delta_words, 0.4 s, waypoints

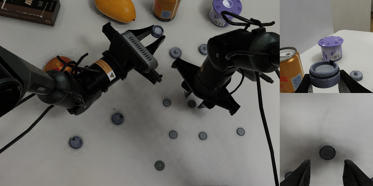R 200 669 274, -1 100 0, 75 0 -66, 32. L 95 592 387, 72 7 69, 69 6 -72, 25. Camera 708, 10 92 39, 99 -10 0

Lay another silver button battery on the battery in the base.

R right 2 down 2 near 1 ccw 1 open 1 L right 1 up 1 near 1 tipaway 0 close 20
